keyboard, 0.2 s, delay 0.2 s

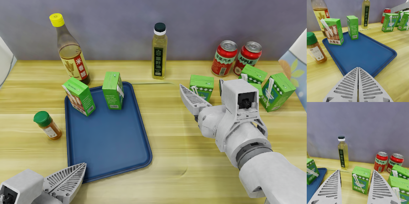R 124 426 349, -15 39 91, 99 0 16, 95. L -179 536 174, 32 60 73, 91 1 -41, 0. Camera 556, 0 82 58, 100 0 0

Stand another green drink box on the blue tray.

-
